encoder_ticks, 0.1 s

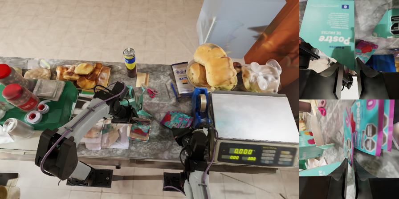R joints -5 42 4 5 -17 54, 242 -174 57, 83 22 -51, -33 -54 -78, 9. L joints -22 95 68 -58 19 -109, 264 27 108, -3 -33 -94, 100 -8 0, 22. Camera 7 -45 894, 43 1 -90, 5 -100 1
1991,2521,2098,2106,1853,2661,9,1795,3124,2823,1392,2262,811,22

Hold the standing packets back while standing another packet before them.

2015,2505,2138,2049,1862,2681,0,1795,3124,2823,1392,2262,811,21
